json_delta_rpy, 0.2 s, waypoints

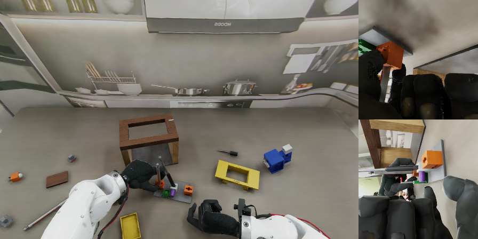R 379 -73 34, 70 28 -65, 6 -94 -33, 20, tips -17 -135 176, -17 -166 176, -15 -132 119, 0 -126 108, 13 -127 98. L 460 65 35, -14 -72 -68, 98 -18 -2, 21, tips -8 139 188, -8 170 181, -9 142 118, 2 139 106, 16 129 87. Camera 96 -6 694, 72 1 -69, 3 -100 1

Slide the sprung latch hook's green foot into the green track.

{"right": {"grip": 0.20, "thumb": {"thumb_x": 0.0, "thumb_y": 0.1, "thumb_z": 0.0}}, "left": {"position": {"x": -9.1, "y": -1.5, "z": -2.0}, "rotation": {"roll": 0.0, "pitch": 0.6, "yaw": 5.0}, "grip": 0.14, "thumb": {"thumb_x": -0.2, "thumb_y": 0.6, "thumb_z": -0.3}, "index": {"index_x": -0.2, "index_y": 0.4, "index_z": 0.2}}}
